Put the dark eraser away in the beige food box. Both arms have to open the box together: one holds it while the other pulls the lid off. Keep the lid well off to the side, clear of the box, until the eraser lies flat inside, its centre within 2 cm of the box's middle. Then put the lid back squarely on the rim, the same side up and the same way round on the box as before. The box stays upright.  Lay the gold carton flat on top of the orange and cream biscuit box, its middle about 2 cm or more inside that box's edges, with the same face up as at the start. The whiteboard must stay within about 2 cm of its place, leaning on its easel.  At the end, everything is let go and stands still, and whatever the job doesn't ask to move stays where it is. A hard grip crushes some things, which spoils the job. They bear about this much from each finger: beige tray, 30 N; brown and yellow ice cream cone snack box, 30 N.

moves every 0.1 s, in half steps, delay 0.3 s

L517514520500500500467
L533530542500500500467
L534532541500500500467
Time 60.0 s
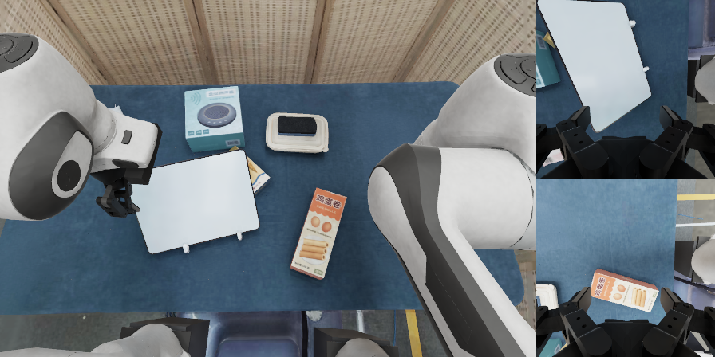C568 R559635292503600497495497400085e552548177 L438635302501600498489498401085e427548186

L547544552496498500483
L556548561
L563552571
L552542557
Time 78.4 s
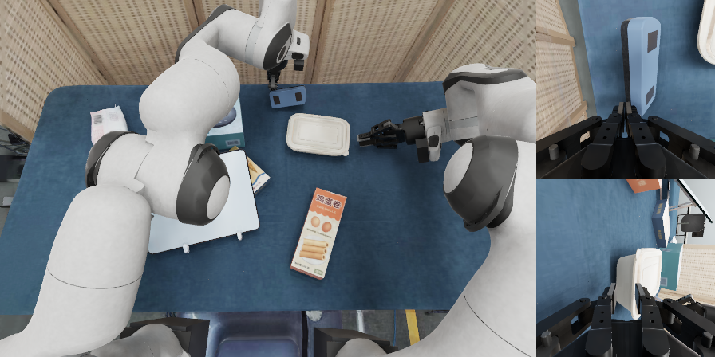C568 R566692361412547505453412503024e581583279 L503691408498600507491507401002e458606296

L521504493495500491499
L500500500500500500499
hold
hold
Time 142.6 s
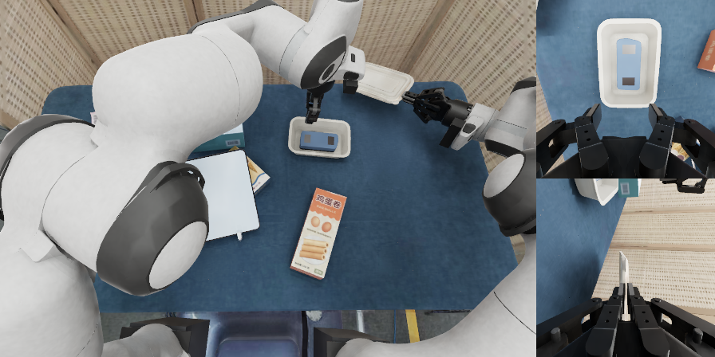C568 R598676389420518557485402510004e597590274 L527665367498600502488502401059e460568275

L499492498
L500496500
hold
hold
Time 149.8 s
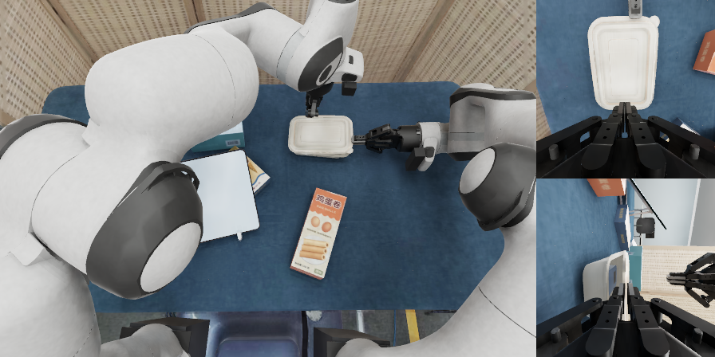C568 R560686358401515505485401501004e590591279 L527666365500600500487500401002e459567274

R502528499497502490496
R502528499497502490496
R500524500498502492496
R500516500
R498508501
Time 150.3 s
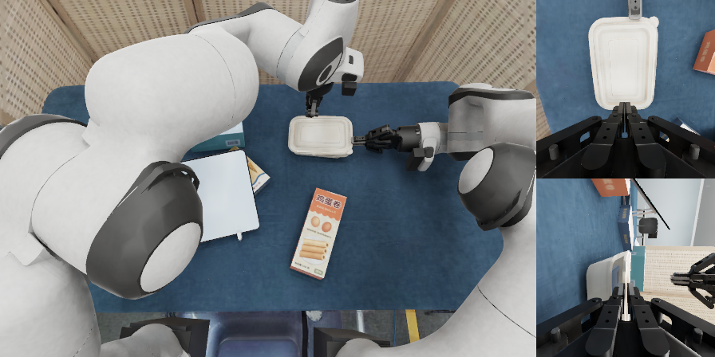C568 R560688358402518505482402501004e590591279 L527666365500600500487500401002e459567274

R499502498
hold
hold
hold
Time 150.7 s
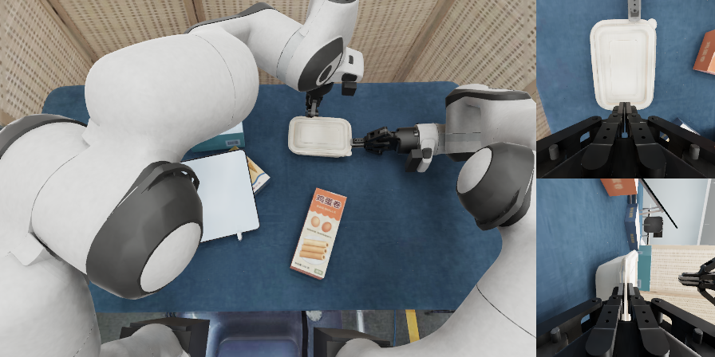C568 R560691358402521506479402502004e590591279 L527666365500600500487500401002e459567274

R497498499501498497496
R497496499
R497496499504498494496
R497496499504498494496
R497494499504498494496
R496492497
R496494497
R496496497
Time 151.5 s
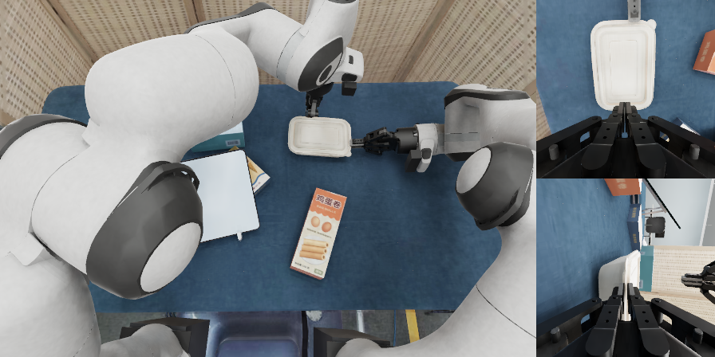C568 R560691358403522506478403501004e590591279 L527666365500600500487500401002e459567274

R496498497
R496500497
R496500497
R496500497
R496500497
R496500497
R496500497
R496498497
R498498496
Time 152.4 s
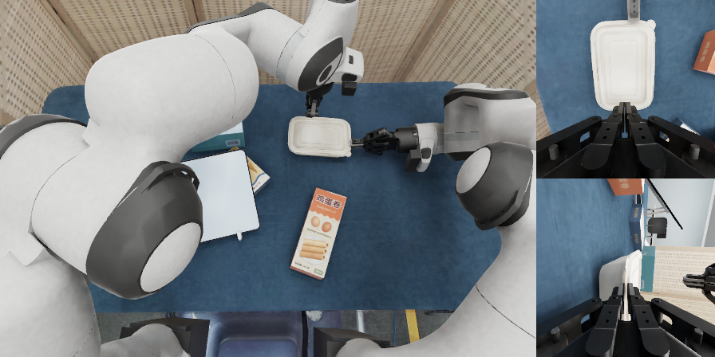C568 R560692358403524505476403500005e589591279 L527666365500600501487501401002e459567274

R498496496
R501496497
R501498497
hold
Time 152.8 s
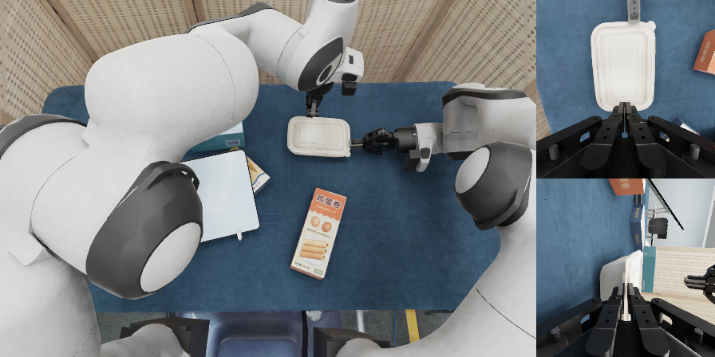C568 R560692358403524505476403499005e589591279 L527665365500600501487501401002e459567274

hold
hold
L513524498
L528548497
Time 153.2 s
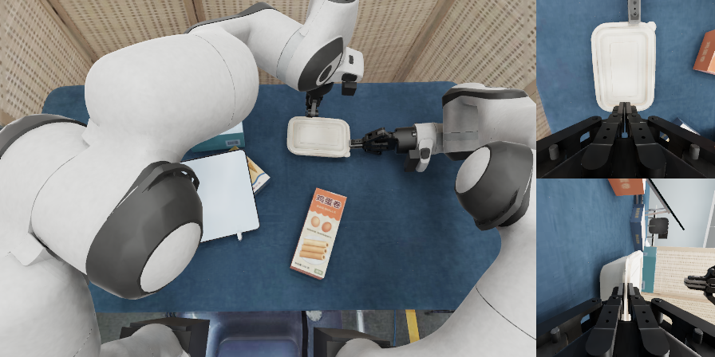C568 R559692358403525505475403499005e589590279 L527665365500600501487501401002e459567274

L541574497
L554594499
L548586507
L548584514504494498499
L543578518504494498499
L533572521504494498499
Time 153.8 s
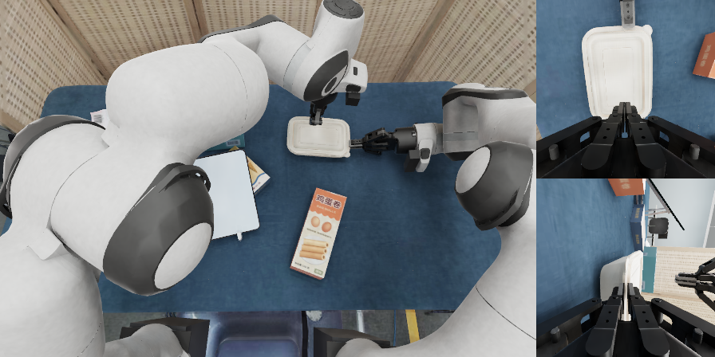C568 R559692358403524505475403500005e589590279 L531673362499600499485499401002e461570275

L526570520504494498499
L519552519504494498499
L515536520504494498499
L514520518505494497499
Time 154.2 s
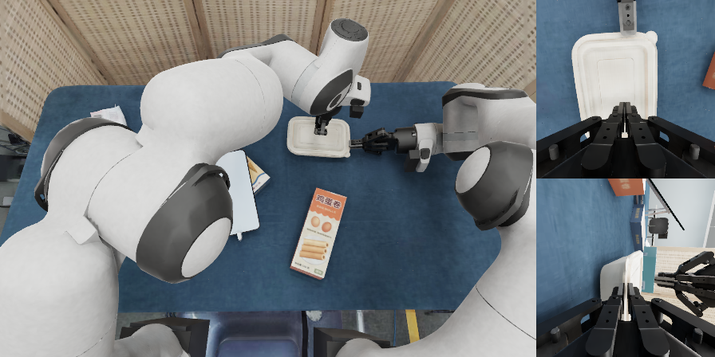C568 R559692358403524505475403500005e589590279 L535682362499600499485499401002e465575278

L514510518505494497499
L514514515504494495499
L514520513504494498499
L510526511504494498499
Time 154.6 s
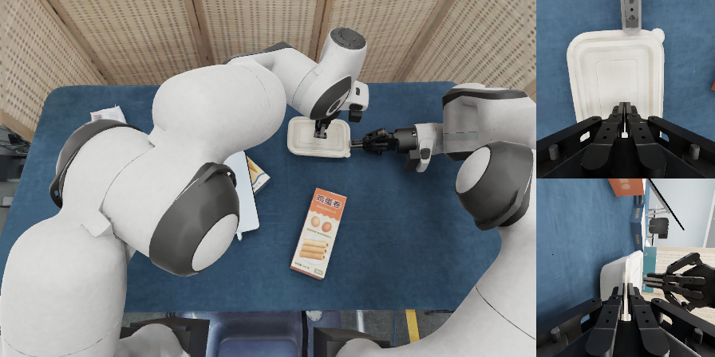C568 R560692358403525505475403500005e589590279 L536687363498600499485498401002e466578280

L509528509
L509528509
L509528509
R498496501500500500514 L509522509
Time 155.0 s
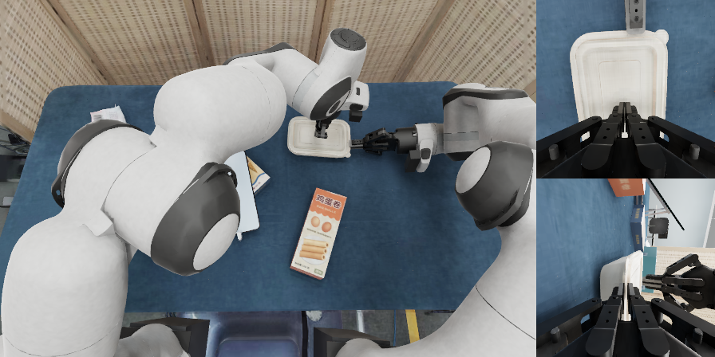C568 R560692358403525505475403500005e589590279 L536688363499600500486499401002e466579280

R498494501500500500511 L509518509
R509494500498500501511 L509514509
R518494500 L507512510
R527494500 L506510508
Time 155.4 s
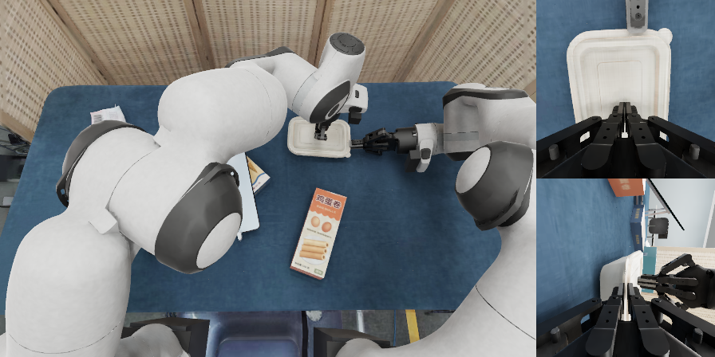C568 R560692357403525505475403500009e589590279 L536691363499600500486500401002e467580280

R529494503 L505508504
R528494506 L504506503
R526494507 L503506501
R524494508 L501506502
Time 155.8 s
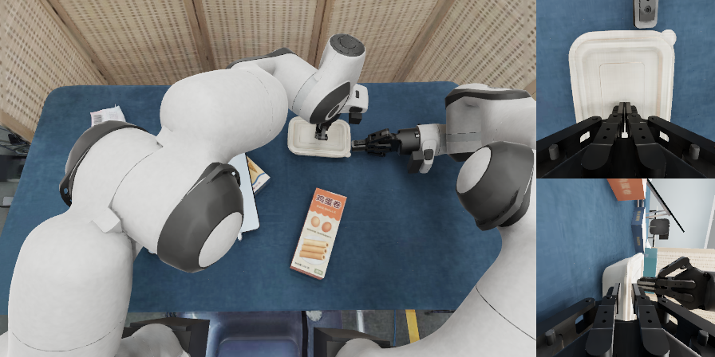C568 R562692356403525505475403500016e589590279 L537691364499600501488500401002e467581281

R523496510 L501506502
R522498511 L501506502
R517498511 L501506502
R510500511 L500506500
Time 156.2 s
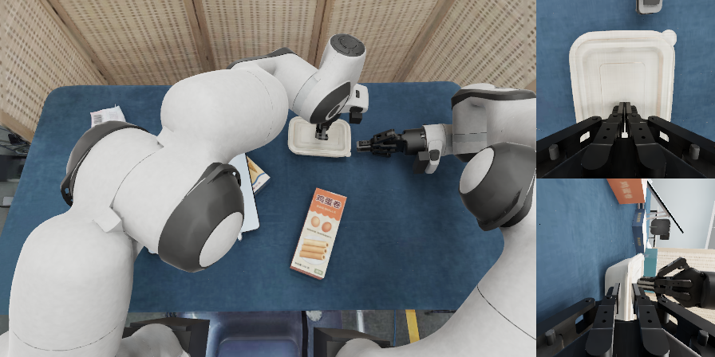C568 R565692356404526504474403500016e590590278 L537691364499600501488501401002e467581281

R507502510 L500506500
R505502511 L500506500
R505502511 L500506500
R505502511 L500506500
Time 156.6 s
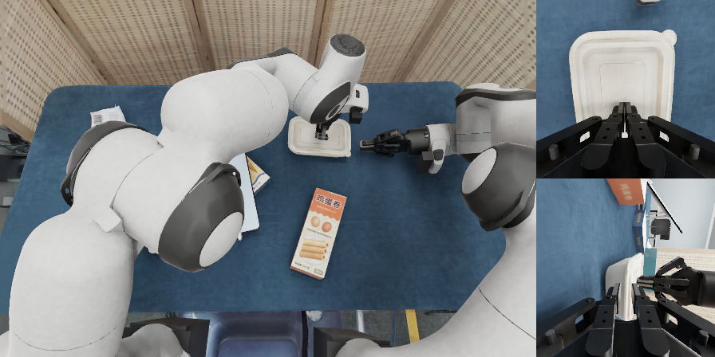C568 R567691356404526505474403499016e591590278 L537691364499600501488501401002e467581281

R504504512 L500506500
R503506510 L500506500
R500504509 L500506500
R499502507 L500506500
R498500505 L500506500
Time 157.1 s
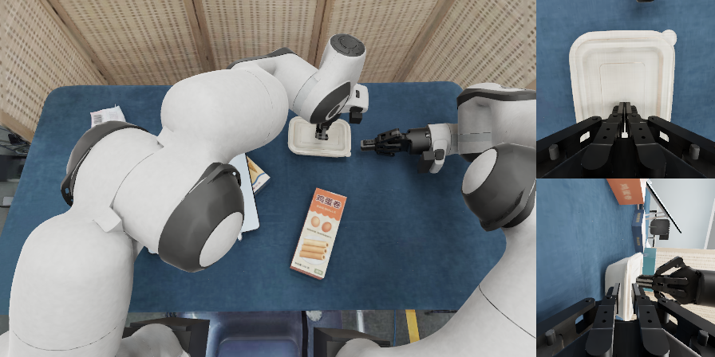C568 R568691356403525505475403499016e591591278 L537691364499600501488501401002e467581281

L500506500
L500506500
L500506500
L500506500
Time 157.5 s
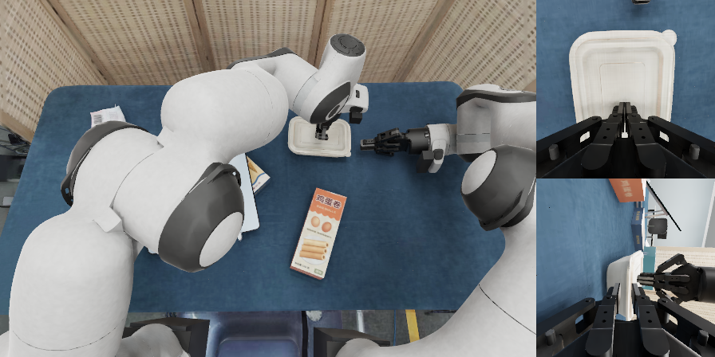C568 R568692357403524505476403500016e592593278 L537691364499600501488501401002e467581281

L500506500
L500506500
L500506500
L500506500
L500506500
R510470497502500499540 L500496500
R521442496504498500540 L500486500
R522436495504498498540 L500484500
R515406494515490494538 L498462501499502498533
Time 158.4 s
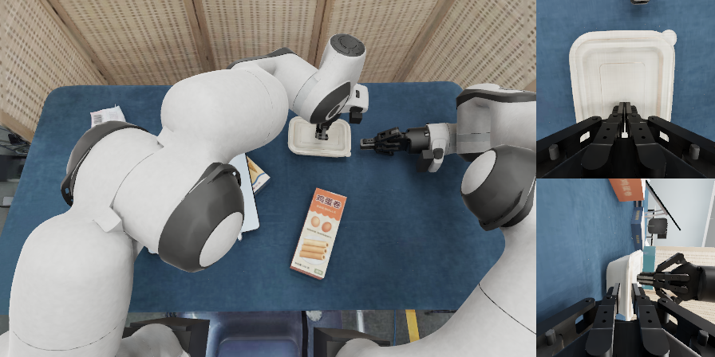C568 R568692357403524505476403500016e592593278 L537691364499600501488501401002e467581281

R503384492528482493526 L495440498497504499533
R472400485537474490514 L473432505495516496532
R445426481545470491500 L448430504491530496520
R421464473546468490500 L424432505487544493507
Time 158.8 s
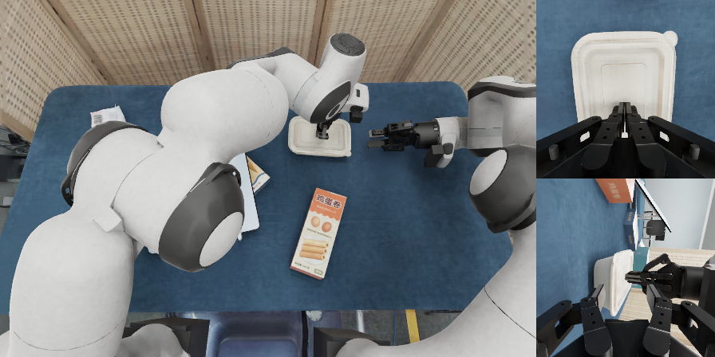C568 R570684357403523504477403498052e593589277 L537691365500600501488501401002e467581281

R406492465547466491500 L410436504484550490500
R402510463549466490500 L407440498483552489500
R404514466550468488500 L410444490482554487500
R408512469550470488500 L413446484482554487500
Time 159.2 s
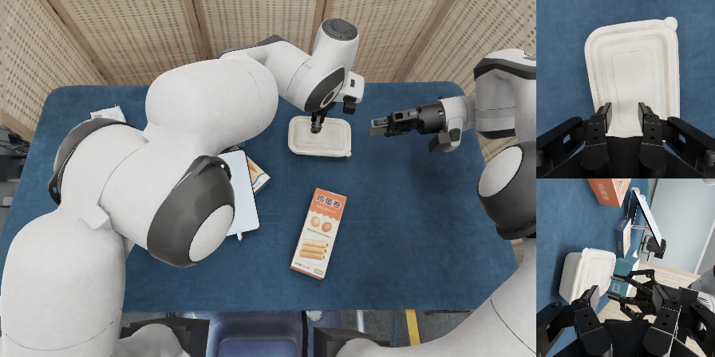C568 R564670356404527494476407474066e589581274 L532685370502600502475502403034e463579282

R409506468552470487500 L417444479482554487500
R411502467552470487500 L420444480482554487500
R413502466551468485500 L420442480482556487500
R413502466551468485500 L422440484481556485500
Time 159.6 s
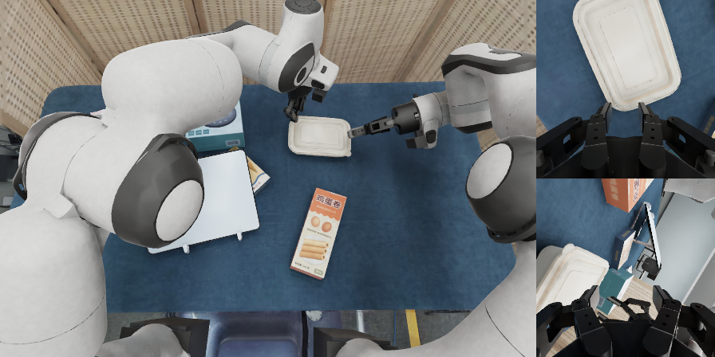C568 R550671352406531484480416450066e583577274 L519681376506600496451499413034e455578285

R413504466552468487500 L427440488483556484500
R415504465552468487500 L429438494483556484500
R416506464552468487500 L430440495485556483500
R418510463552468487500 L434442498484556481500
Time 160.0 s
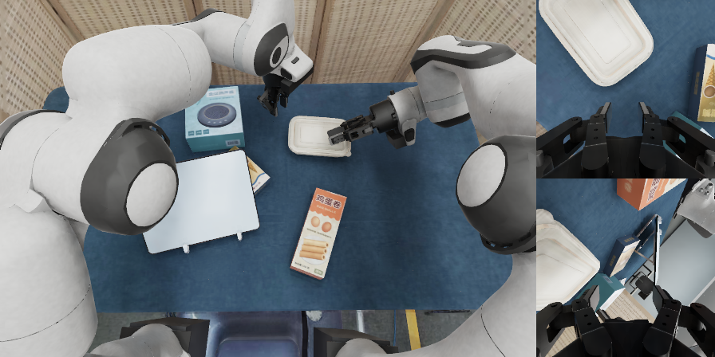C568 R536671349411539478487431429066e576572273 L505677379508599488430497429034e447576286

R418512463552468487500 L436448502484556481500
R420516462552468487500 L461458495485540483500
R423520463552468487500 L486470491488524486500
R425528464552466487500 L508476485490514489500
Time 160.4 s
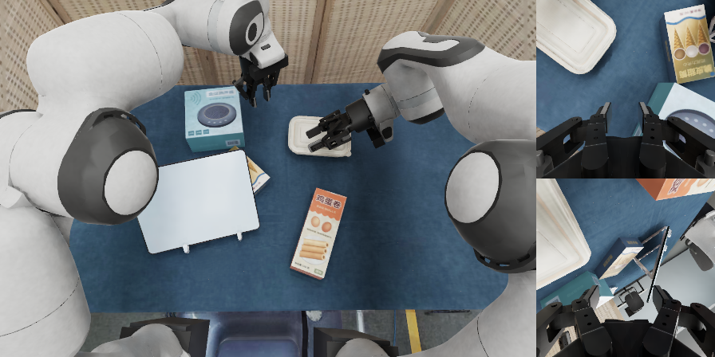C568 R523672346416548474498450414066e570567270 L492672381508598481413497450034e442577288

R428534465552466487500 L518478477491510491500
R429538467552466487500 L517474476492510493500
R432542468552466487500 L510472477493508495500
R435542470544472489500 L507474483495506494500
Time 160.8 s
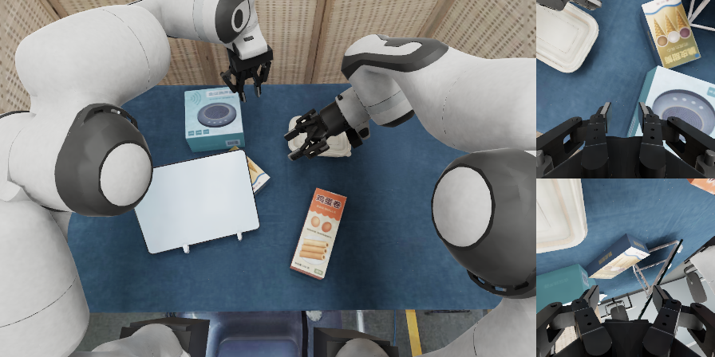C568 R510674343422557474511471405066e563563268 L487671384509597478409499459034e439579289

R444538475534478492500 L503480487495504496500
R453532479525484492500 L497488490
R473524487518490495500 L495492491
R480522492513494495500 L497496495
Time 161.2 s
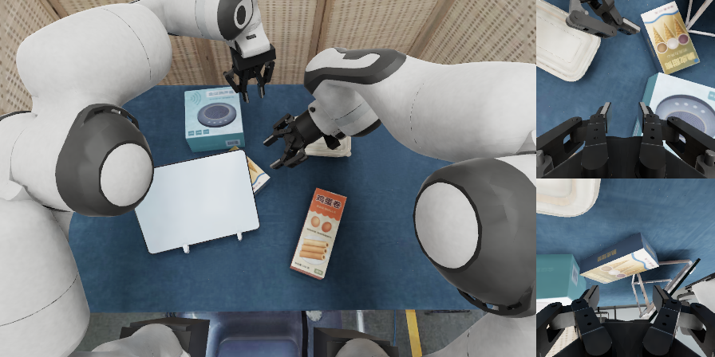C568 R498680340429566476525491403066e558561267 L490669382510596475407500462034e439579290

R484522495510498497500 L497498495
R482524496508498498500 L499500494
R480524497508500498500 L499502494
R479526498506500499500 L499504494
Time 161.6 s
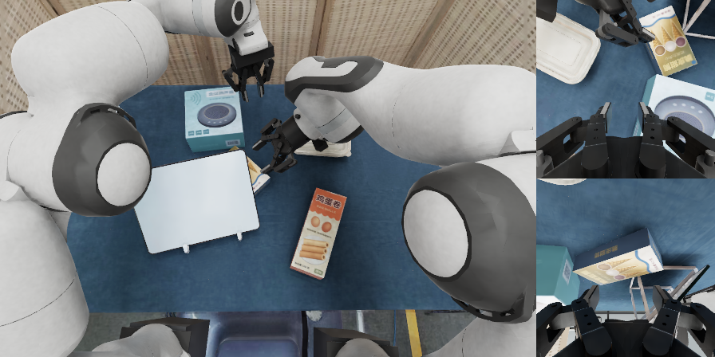C568 R492683338431568476529496404066e555561267 L489667381511596474407501463034e439579289

R477526498506500499500 L498502496
R478528500
R476528501
R481524503
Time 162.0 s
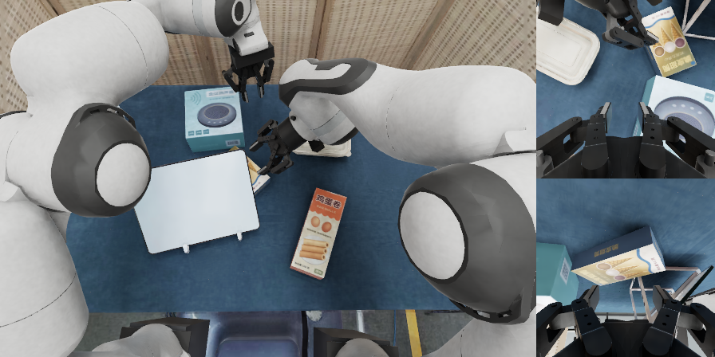C568 R490684337432569476530497405066e554561267 L489667381511596474407500463034e439578289

R487520505
R490516507
R492514506505502502500
R492512506
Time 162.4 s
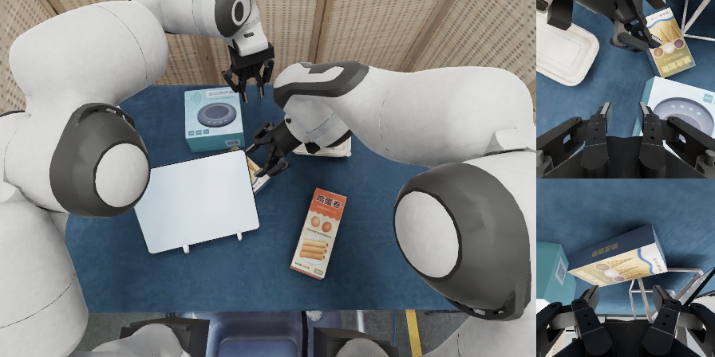C568 R488685337433570476531497405066e554562268 L489667380510596474407500463034e439578289

R495510503
R498506501
hold
hold
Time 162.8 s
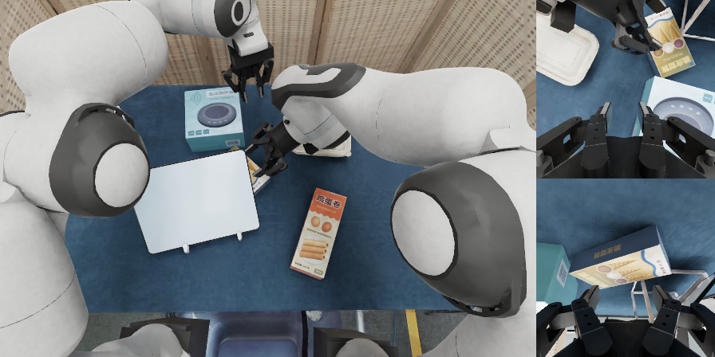C568 R487687337432570478530499405066e553563268 L489667380510596474407500463034e439578289

hold
hold
hold
hold
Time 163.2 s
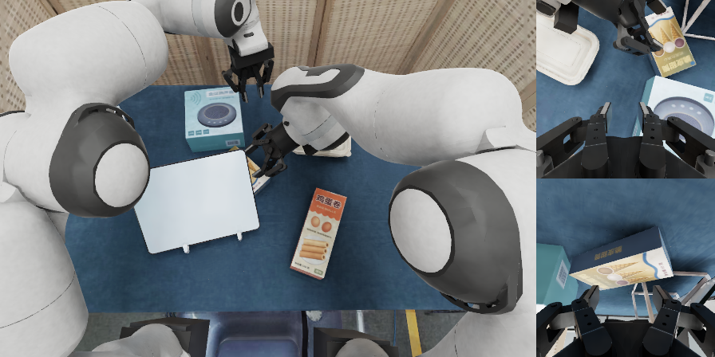C568 R487688338432570478530500405066e553563269 L489667381511596474407500463034e439578289

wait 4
R485506497
R473516496500502500500
R470518495
R470526495
R474530493
R478532496
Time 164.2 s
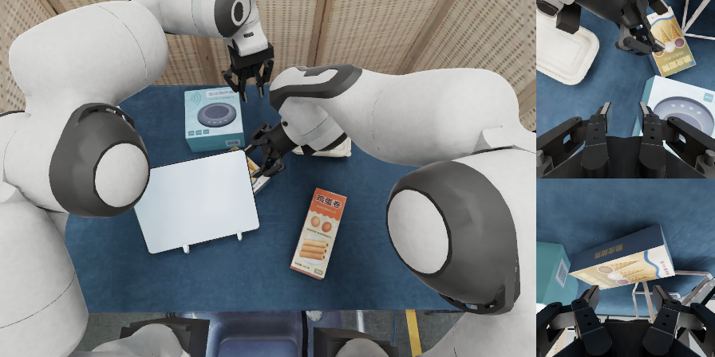C568 R485688337432570479530500405066e552563269 L489667381511596474407500463034e439578289

R483528498
R487528500
R490528503
R491524505
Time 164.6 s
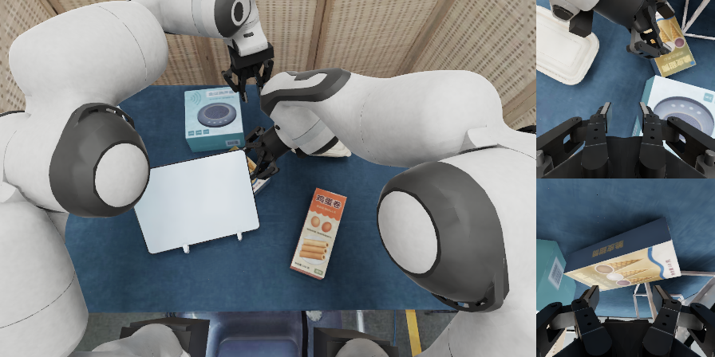C568 R482690337432570479530500405066e551564269 L489667381511596474407500463034e439578289

R491526505
R489526505
R490524507
R490518507
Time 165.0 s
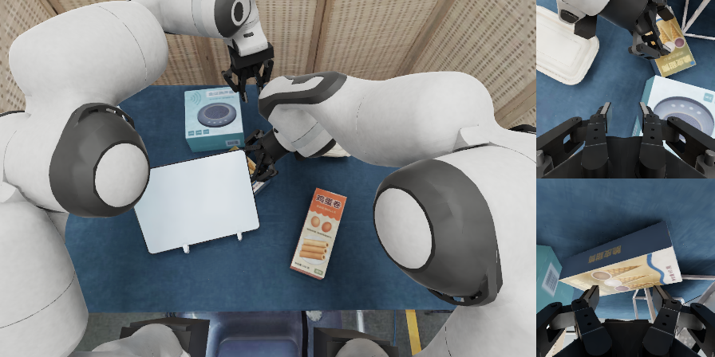C568 R481693336432570479530499404066e550565271 L489667381511596474407500463034e439578289

R490514507
R490510507
R490510507
R490510507
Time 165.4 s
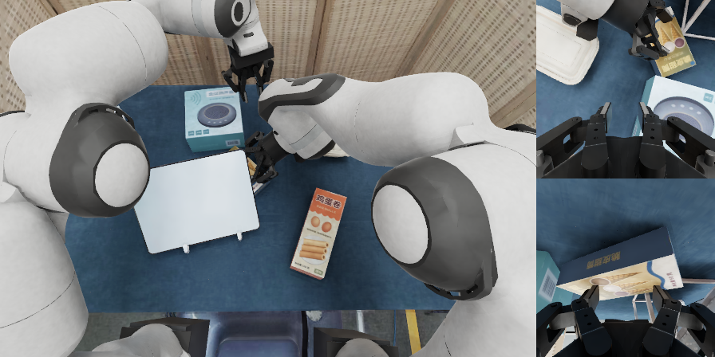C568 R481695336432570478530499404066e550566272 L489667381511596474407500463034e439578289

R491510505
R495508503
R497506504
R501504502
R501504502
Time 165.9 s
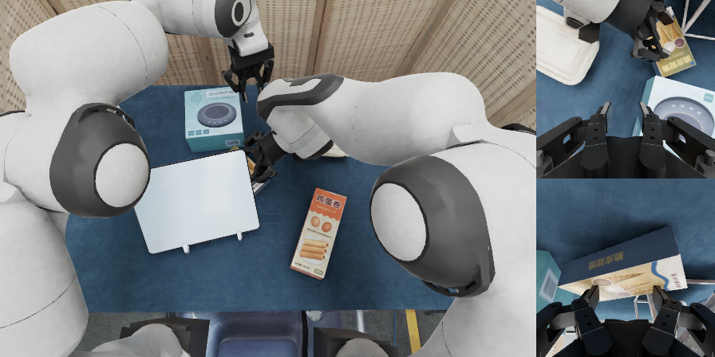C568 R480695336432570479530500404066e550567272 L489667381510596474407500463034e439578289

R502504499
R502504499
R502504499
R502504499
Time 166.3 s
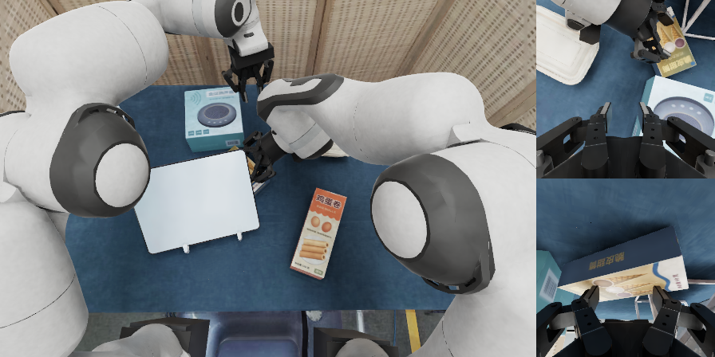C568 R480695337432570479529500404066e551567273 L489667381510596474407500463034e439578289

R502504499
R502504499
R502504499
R502504499
R502506499
R502510499
R510510497500502500500
R518510495500504500500
R533510490500512500500
R548510484501520497500
R565510478500528496500
R581510470501532493500
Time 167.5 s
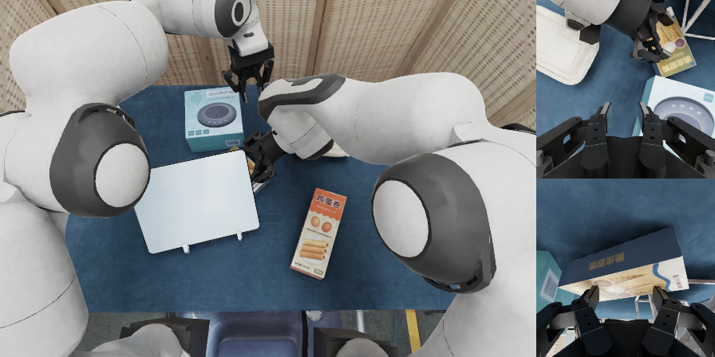C568 R480695337430569479528500404066e551567273 L489667381510596474407500463034e439578289

R597512461501534488500
R610512452500534487500
R614512446500532487500
R608512442499528485500
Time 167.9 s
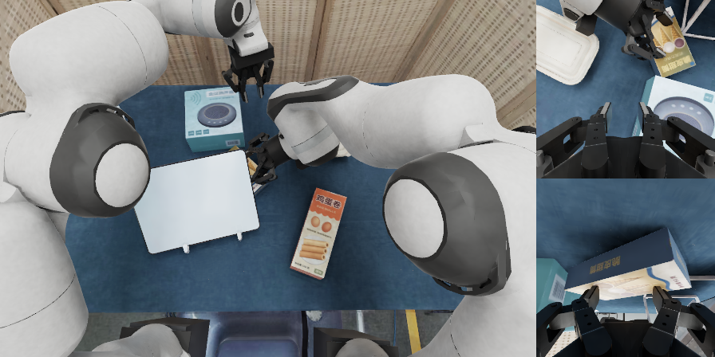C568 R481695337426566487517500402066e553567272 L489667381510596474407500463034e439578289

R594512443499520485500
R583512444499516485500
R574510446498514487500
R567510450498512487500
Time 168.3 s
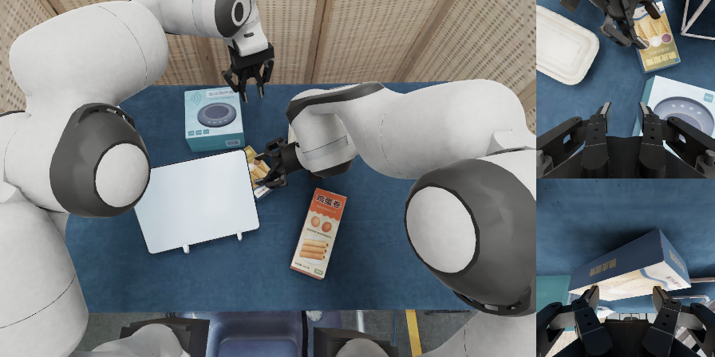C568 R490695336424565501499500400066e556562268 L489667381510596474407500463034e439578289

R563510452498510487500
R555510454499508489500
R555510454499508489500
R555510454499508489500
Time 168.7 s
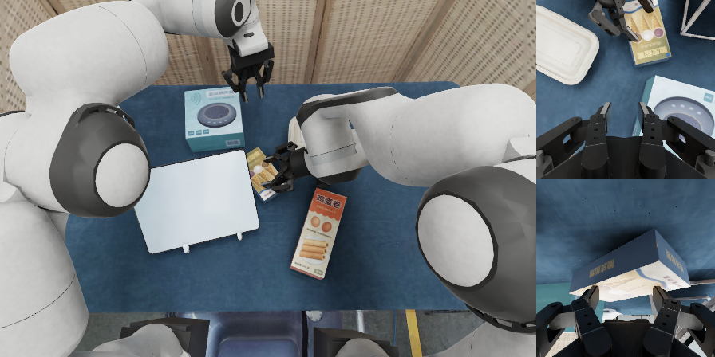C568 R496695334426566508490500401066e557560265 L489667381510596474407500463034e439578289

R557510453497508490500
R553510455499506489500
R550510457498504487500
R544510459498502487500
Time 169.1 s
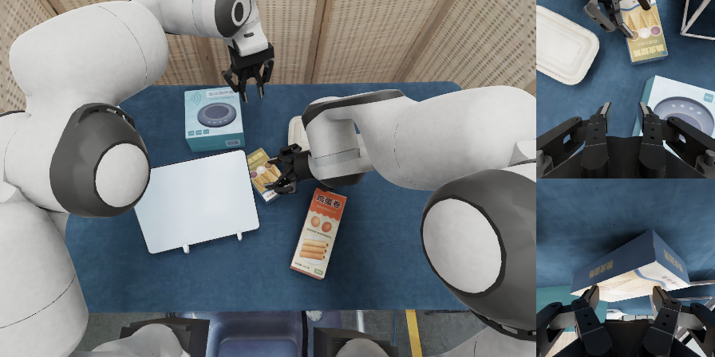C568 R498695334426566511486500401066e558559264 L489667381510596474407500463034e439578289

R542510458496500488500
R540510459497500490500
R540510459497500490500
R540510459497500490500
